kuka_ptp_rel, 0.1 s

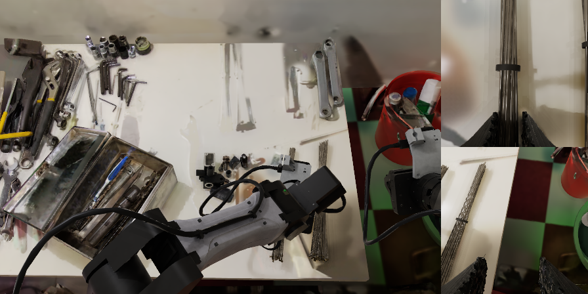R joints -21 66 55 -48 -16 -25, 283 -287 161, 55 8 -83, 14 -99 0, 41. L joints -56 112 75 -33 -16 -41, 280 -99 33, 40 -11 -91, -22 -97 2, 19. Camera -6 11 855, 46 2 -89, 0 -100 -3

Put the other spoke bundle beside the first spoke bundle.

R: GRIP(41.1)
L: PTP_REL {A1 -0.17, A2 0.29, A3 -0.60, A4 1.05, A5 -0.25, A6 -0.15}
L: GRIP(0.0)
